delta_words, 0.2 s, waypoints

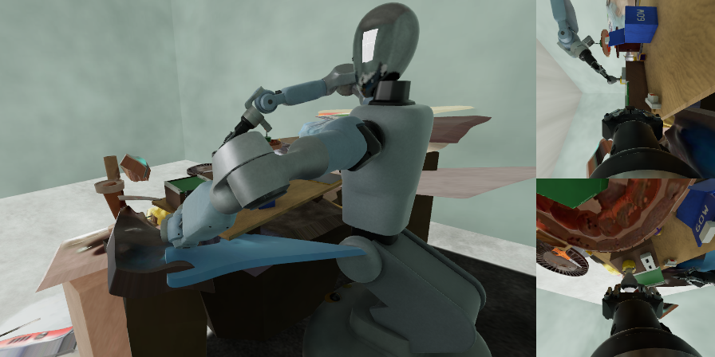R -210 263 1202, -70 71 -12, 18 1 -98, 49. L -262 354 984, -16 3 99, 0 100 -3, 0. Camera 1052, 0 29 96, 100 1 0

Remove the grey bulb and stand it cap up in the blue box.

R up 6 tipaway 0 close 44 L right 0
